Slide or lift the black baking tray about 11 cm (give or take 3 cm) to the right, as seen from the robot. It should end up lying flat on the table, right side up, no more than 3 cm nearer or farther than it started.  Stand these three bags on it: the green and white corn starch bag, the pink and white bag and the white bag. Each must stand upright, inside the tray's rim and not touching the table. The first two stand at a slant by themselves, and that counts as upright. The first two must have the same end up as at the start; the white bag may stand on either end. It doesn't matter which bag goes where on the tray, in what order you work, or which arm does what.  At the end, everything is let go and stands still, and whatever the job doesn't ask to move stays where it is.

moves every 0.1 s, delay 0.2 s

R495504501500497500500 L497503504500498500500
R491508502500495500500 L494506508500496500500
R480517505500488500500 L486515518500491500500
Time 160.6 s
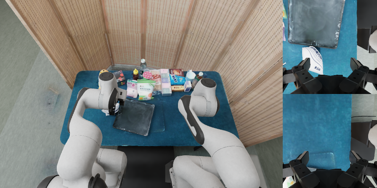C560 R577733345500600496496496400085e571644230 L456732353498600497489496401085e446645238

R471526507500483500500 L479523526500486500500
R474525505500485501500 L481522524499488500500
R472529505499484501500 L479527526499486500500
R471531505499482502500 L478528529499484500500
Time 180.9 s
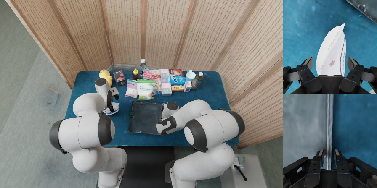C560 R547798350500600500600500494026e566642292 L439774375501600497547497412069e447638286

R499498503500502500521 L500500501500500500460
R499498503500502500512 L500500501500500500460
R499498503 L500500501500500500460
R499498503 L500500501500500500460
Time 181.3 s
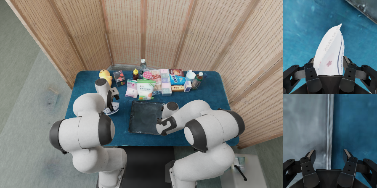C560 R547798350500600500600500494058e566642292 L439774375501600497547497412052e447638286

R499498503
R499498503
R499498503
R499498503
R499498503
R499499503
R499491502 L500495501
R499484500 L499489501
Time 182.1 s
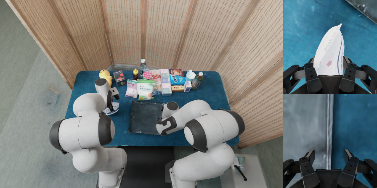C560 R547798350500600500600500494061e566642291 L439774375501600497547497412052e447638286

R499470502 L499481501
R497458503 L499472501
R493454511498505500500 L499469501
R490455518497511500500 L499469500
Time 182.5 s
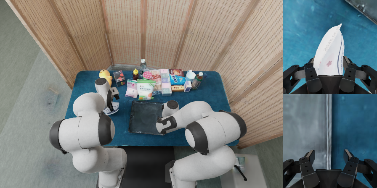C560 R547794351500600500600500491061e567641288 L439774375501600496547496412052e447638286

R486461526496516501500 L499475498
R482469531495520501500 L500481497
R483479527495517501500 L500486497
R482483529494518501500 L500489497
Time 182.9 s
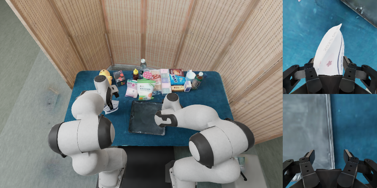C560 R546783356501600499599499483061e568638278 L439769376501600496547496412052e447637283

R481485531493519501500 L500490497
R483490528493517501500 L500490497
R481489532493518501500 L500490497
R480488534493519501500 L499490497
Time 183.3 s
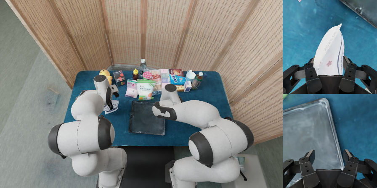C560 R541774366500600496593499463061e568638280 L439768376501600496547496412052e447637282

R482490530493517501500 L499492497
R481488533493518502500 L499495497
R480486535493519502500 L499499497
R482489531494517502500 L499501497
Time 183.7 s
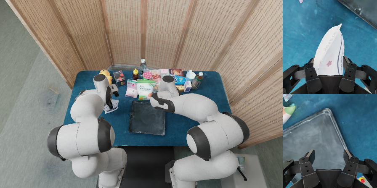C560 R537768375499600492585497448061e567640285 L439765376501600497547497412052e448637280

R482487534493518502500 L499502497
R481487536493519502500 L500501497
R483489533493517502500 L499501498
R482488537493517502500
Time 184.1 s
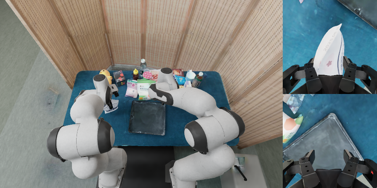C560 R534763383497599489576495435061e566641290 L439765376501600497547497412052e448637280

R481488539493518502500
R481490537493517502500
R479490540493518502500
R477492542492520502500
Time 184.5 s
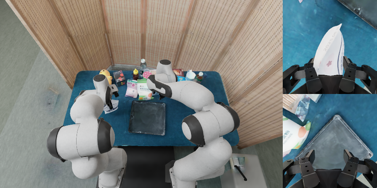C560 R529757393494599486562492422061e565644298 L439765375501600496547496412052e448637280

R479495537493517502500
R478497540493518502500
R477499543493520502500
R480501535494516502500
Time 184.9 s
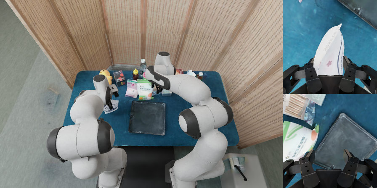C560 R525753404491598483547489412061e564649306 L439765375501600496547496412052e448637279

R479503538493518502500
R478505539493520502500
R481505533494516502500
R481508533494515503500
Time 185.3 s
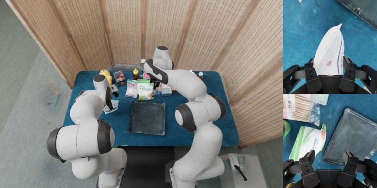C560 R521751413488597481530486406061e562655315 L439765375501600496547496412052e448637279

R482510530494515503500
R483510529494514502500
R487508522495511502500
R488508520496509502500
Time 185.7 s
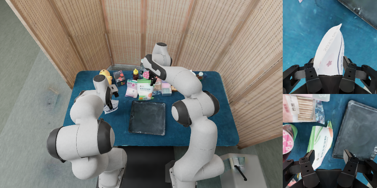C560 R517752421484597480514482403061e560662322 L439765375501600497547497412052e448637279

R488508517496508502500
R489507515497507502500
R490507514497507502500
R491507512497505503500
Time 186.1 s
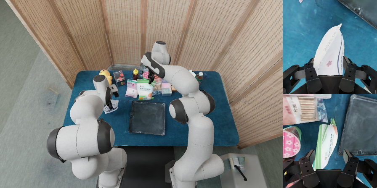C560 R515754426482596479505480402061e559667326 L439765375501600497547497412052e448637279

R492507511497505503500
R492507511497505503500
R492507511497505502500
R493506509497504502500
